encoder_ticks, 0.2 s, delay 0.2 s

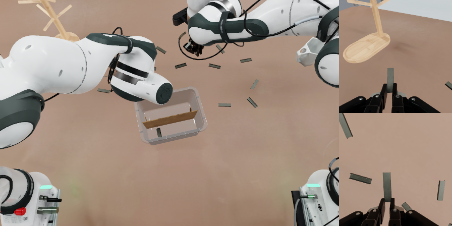R joints 25 44 17 -85 -14 122 12, 539 -90 79, -6 -7 -100, 58 -82 2, 13. L joints -61 27 8 -123 65 120 -139, 465 236 96, 61 55 -57, 62 -78 -8, 13. Camera -93 20 1037, 36 1 -93, -1 -100 -1
2337,2553,2241,1086,1888,3436,2186,13,1358,2352,2143,645,2783,3411,467,13

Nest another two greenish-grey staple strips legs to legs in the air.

2283,2492,2307,1039,1931,3349,2042,0,1299,2235,2118,541,2894,3368,595,0
